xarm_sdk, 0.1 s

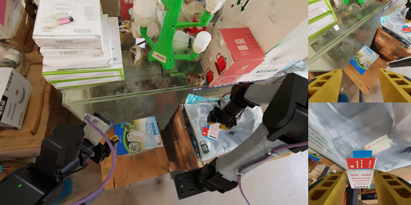R 199 -434 -50, -17 10 -98, -54 -84 1, 45. L 226 50 115, 52 -52 -68, -71 -70 0, 61. Camera 95 -22 615, 37 -20 -91, -23 -97 12
right.set_servo_cartesian([198.7, -434.5, -50.4, 179.6, 11.5, -32.5])
right.set_gripper_position(409)
left.set_servo_cartesian([225.9, 50.5, 114.6, -179.7, -47.2, -45.7])
left.set_gripper_position(559)

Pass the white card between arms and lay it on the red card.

right.set_servo_cartesian([196.2, -436.1, -53.4, 179.8, 12.2, -32.3])
right.set_gripper_position(369)
left.set_servo_cartesian([225.9, 50.4, 114.6, -179.6, -47.3, -45.7])
left.set_gripper_position(563)
